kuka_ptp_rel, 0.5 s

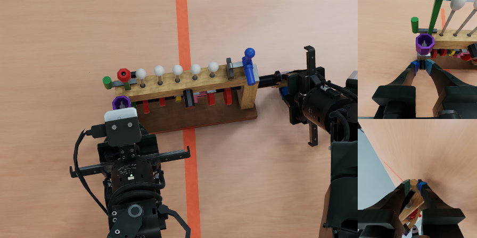R joints 19 5 17 43 72 -12 -37, 367 -170 34, 64 33 -69, -70 -10 -70, 13. L joints 13 -5 28 89 -8 35 15, 286 89 96, 82 10 -56, 12 -99 -1, 12. Camera 40 25 918, 30 -2 -95, -6 -100 0

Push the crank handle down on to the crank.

R: PTP_REL {A1 -9.77, A2 -1.21, A3 0.29, A4 19.34, A5 -0.13, A6 -9.23, A7 -3.86}
R: GRIP(0.0)
L: PTP_REL {A1 0.02, A2 -0.21, A3 0.15, A4 -0.07, A5 0.41, A6 0.11, A7 -0.03}
L: GRIP(0.0)
